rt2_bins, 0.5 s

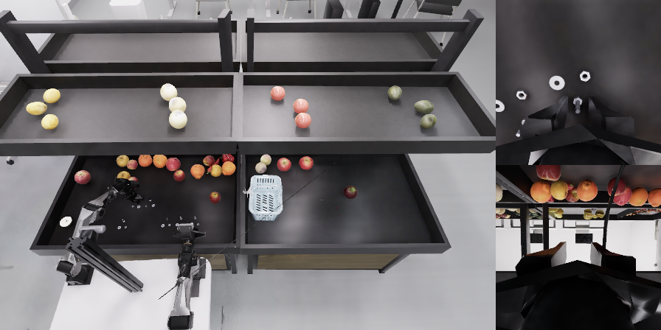R 188 -295 274, 94 -1 -34, 1 100 -1, 29. L 486 134 18, 1 -1 -100, 32 95 -1, 29. Camera -445 -565 1627, 60 -2 -80, -4 -100 0

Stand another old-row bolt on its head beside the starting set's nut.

0 128 128 128 128 128 128 167 127 128 130 128 128 128 255
